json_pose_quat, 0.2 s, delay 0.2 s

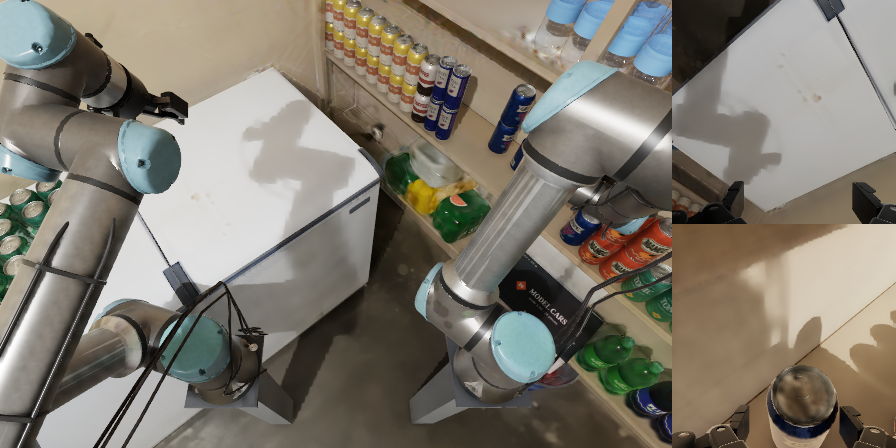R 421 -701 116, -7 -64 -77, -100 10 0, 74. L 372 371 470, 50 2 -87, -1 100 1, 87. Camera -179 22 977, 52 2 -85, 0 -100 -2
{"right": {"position": [0.421, -0.701, 0.116], "rotation": [0.254, 0.631, -0.697, 0.228], "gripper": 0.074}, "left": {"position": [0.372, 0.371, 0.470], "rotation": [0.256, -0.005, 0.967, 0.008], "gripper": 0.087}}

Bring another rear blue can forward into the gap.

{"right": {"position": [0.415, -0.713, 0.108], "rotation": [0.255, 0.568, -0.758, 0.192]}}
